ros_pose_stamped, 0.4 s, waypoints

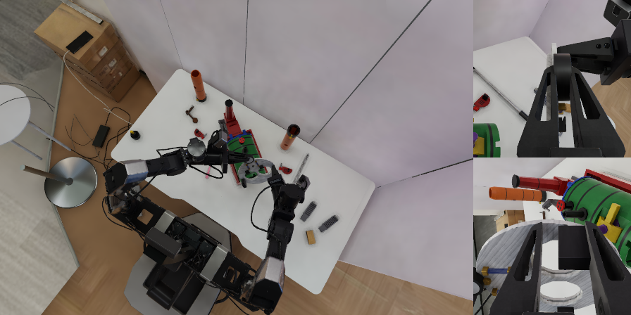R 423 -165 338, 70 52 -49, -13 -57 -81, 32. L 393 -51 394, 54 -83 -12, -70 -52 49, 12. Camera 165 -159 1323, 22 14 -97, 53 -85 0
right_pose: {position: {x: 0.4225, y: -0.1645, z: 0.3383}, orientation: {x: -0.831, y: 0.231, z: -0.310, w: 0.401}}
right_gripper: {position: 0.0321}
left_pose: {position: {x: 0.3928, y: -0.0508, z: 0.3936}, orientation: {x: 0.726, y: -0.178, z: 0.484, w: 0.456}}
left_gripper: {position: 0.0120}

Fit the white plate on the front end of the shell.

right_pose: {position: {x: 0.3900, y: -0.1604, z: 0.3435}, orientation: {x: -0.831, y: 0.231, z: -0.309, w: 0.400}}
right_gripper: {position: 0.0327}
left_pose: {position: {x: 0.3949, y: -0.0490, z: 0.3945}, orientation: {x: 0.724, y: -0.175, z: 0.488, w: 0.455}}
left_gripper: {position: 0.0000}
